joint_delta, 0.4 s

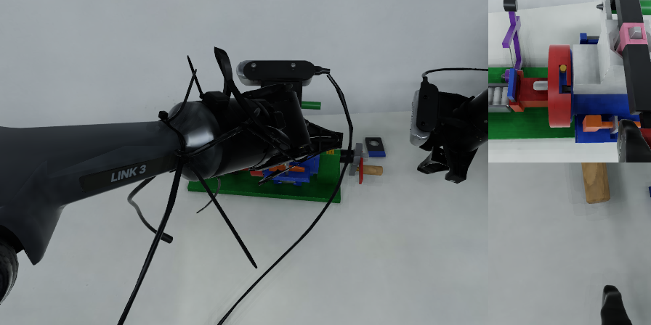R joints -1 116 -77 24 39 -95, 454 -253 64, 33 25 -91, 92 -29 25, 36. L joints -48 113 -84 45 37 -70, 405 -18 155, 70 -11 -71, -15 -99 1, 14. Camera -12 20 547, 69 4 -72, 0 -100 -5

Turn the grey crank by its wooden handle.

R536488504465509522501 L500500500502499498495
